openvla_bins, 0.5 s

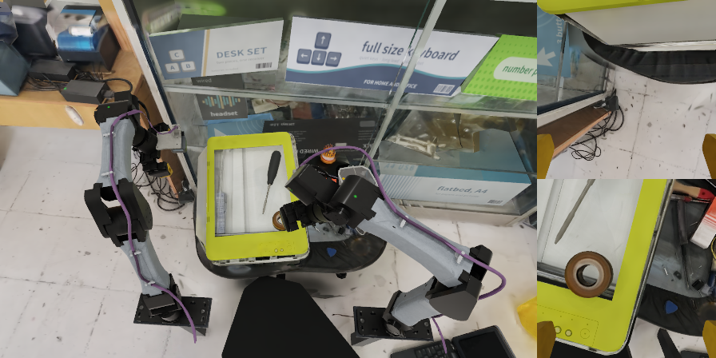R 96 79 808, -17 13 98, 94 -29 20, 92. L -298 -71 968, 35 30 89, 9 93 -35, 93. Camera 995, 0 -53 -85

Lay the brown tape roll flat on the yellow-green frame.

128 128 128 128 128 128 254 128 128 128 128 128 128 255
